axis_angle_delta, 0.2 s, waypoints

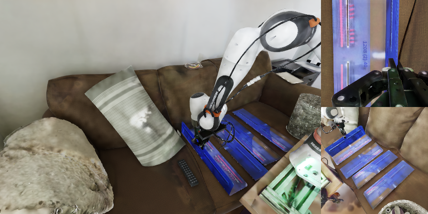R 376 180 152, -27 -12 -96, 10 98 -15, 4. Camera 2 738 883, 68 -44 -59, -51 -86 5

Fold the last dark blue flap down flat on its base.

position: -0.2 -0.4 0.4; rotation: 0.98 -0.20 -0.03 1.8; gripper: 0.0
